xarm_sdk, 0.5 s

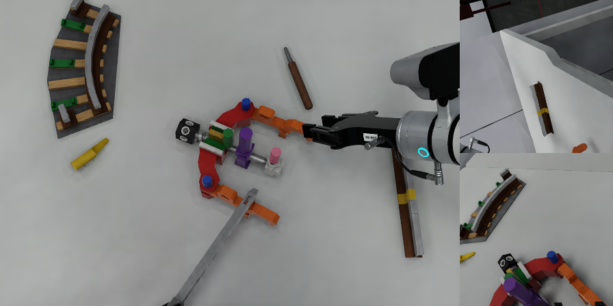R 400 -114 125, 38 60 -70, 50 -77 -39, 33. L 156 87 104, 45 -85 -28, 22 41 -89, 16. Camera 110 14 790, 35 0 -93, 0 -100 0
right.set_servo_cartesian([400.0, -113.9, 125.1, -150.8, -36.5, 14.8])
right.set_gripper_position(438)
left.set_servo_cartesian([156.2, 86.8, 103.7, -107.6, 21.7, -158.7])
left.set_gripper_position(212)

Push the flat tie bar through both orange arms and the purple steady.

right.set_servo_cartesian([410.1, -124.3, 120.8, -166.3, -36.8, 38.1])
right.set_gripper_position(453)
left.set_servo_cartesian([133.3, 91.9, 61.0, -114.8, 34.1, -152.6])
left.set_gripper_position(0)
